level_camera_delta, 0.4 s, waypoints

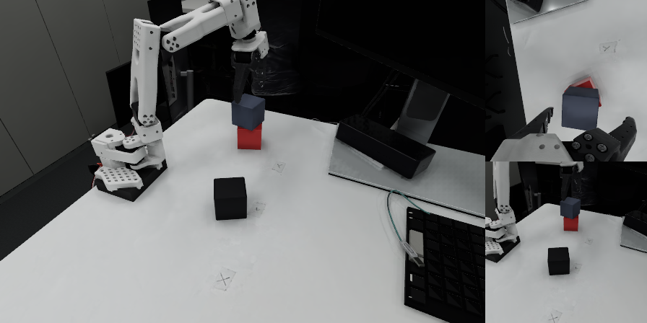R 26 227 519, 22 97 13, -50 22 -84, 77. Camera 353, 0 62 79, 100 1 0

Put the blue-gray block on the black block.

R495506512499495501501
